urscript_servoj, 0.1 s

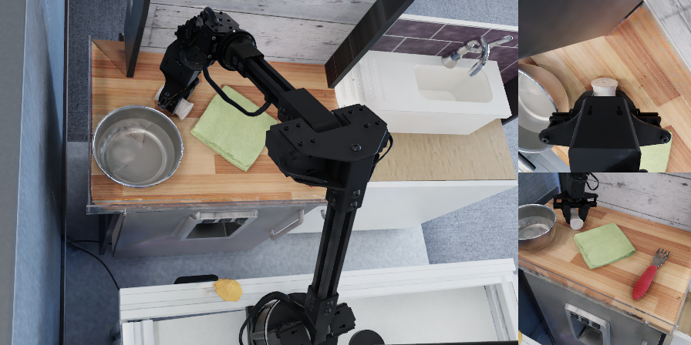R joints 17 32 0 14 63 -41, 344 137 21, -16 14 -98, 76 -61 -21, 25. Camera -6 248 700, 31 -31 -90, -8 -95 30
servoj([0.2982, 0.5588, 0.0085, 0.2432, 1.0909, -0.7168])
rq_move(133)

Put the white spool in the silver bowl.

servoj([0.3207, 0.4277, -0.0046, 0.2036, 1.2130, -0.6971])
rq_move(255)
